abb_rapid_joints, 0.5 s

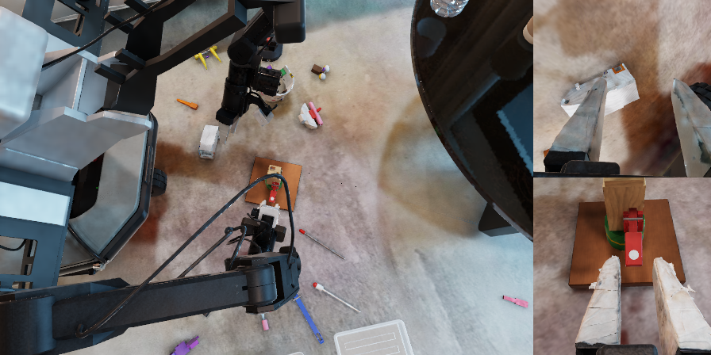R joints 12 147 -72 -67 53 -56, 306 -70 83, 20 91 -37, 97 -23 -2, 22. L joints -20 126 -51 -31 -16 11, 193 126 111, -21 -49 -85, -33 -78 53, 53. Camera 298 -308 987, 0 33 -94, 100 0 0
T_ROB_R: MoveAbsJ [12.1,146.5,-72.0,-66.9,52.6,-56.1], vmax, fine, tool0;
T_ROB_R: g_MoveTo 22.4;
T_ROB_L: MoveAbsJ [-19.7,126.2,-51.3,-30.6,-16.4,11.2], vmax, fine, tool0;
T_ROB_L: g_MoveTo 52.9;

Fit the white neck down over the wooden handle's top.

T_ROB_R: g_MoveTo 21.1;
T_ROB_L: MoveAbsJ [-22.6,128.9,-38.9,-46.2,-2.9,45.5], vmax, fine, tool0;
T_ROB_L: g_MoveTo 53.9;
